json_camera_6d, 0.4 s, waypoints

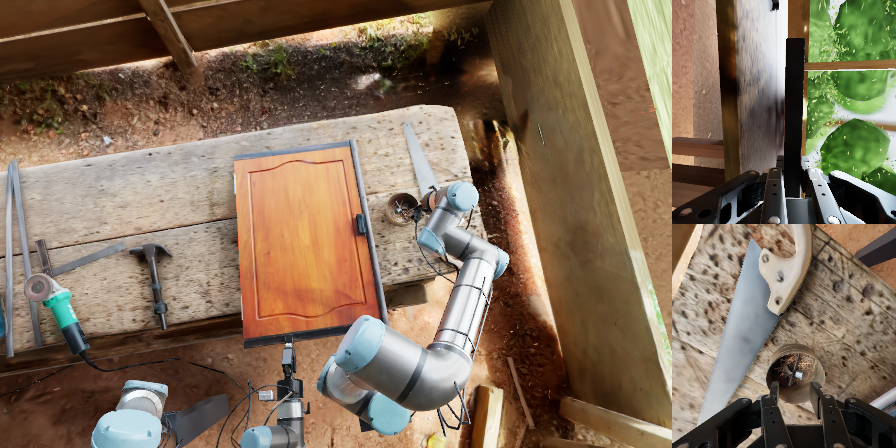R 263 -54 1373, -18 5 98, -73 67 -17, 40. L -139 345 1290, -5 -91 41, -3 -41 -91, 20. Camera 1457, 0 -25 -97
{"right": {"position": [0.263, -0.054, 1.373], "rotation": [0.664, 0.743, 0.085, -0.726, 0.667, -0.166], "gripper": 0.040}, "left": {"position": [-0.139, 0.345, 1.290], "rotation": [-0.998, 0.059, 0.002, -0.026, -0.406, -0.913], "gripper": 0.020}}

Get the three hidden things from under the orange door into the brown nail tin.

{"right": {"position": [0.263, -0.053, 1.373], "rotation": [0.664, 0.743, 0.085, -0.726, 0.668, -0.164], "gripper": 0.040}, "left": {"position": [-0.138, 0.367, 1.342], "rotation": [-0.999, 0.054, -0.004, -0.013, -0.324, -0.946], "gripper": 0.000}}
